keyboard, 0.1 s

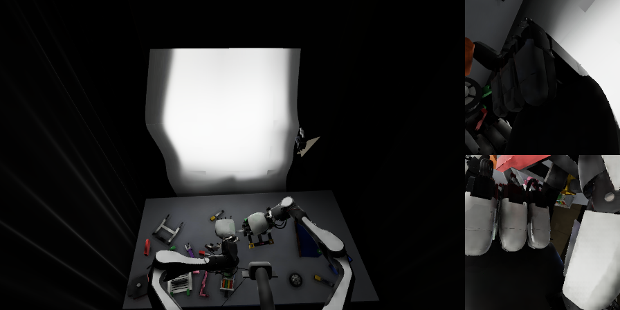R 119 1094 522, 6 97 -24, 98 -1 19, 15, tips 32 94 73, 33 53 78, 25 75 10, 40 75 -2, 55 74 -17. L -38 1113 530, 49 79 36, -22 -29 93, 19, tips 35 -96 68, 35 -50 70, 16 -73 11, 30 -72 -4, 44 -72 -18. Camera 1193, -1 71 71, 100 2 0

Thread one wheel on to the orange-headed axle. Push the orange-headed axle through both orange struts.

R> x15 L> f1 w1 x19
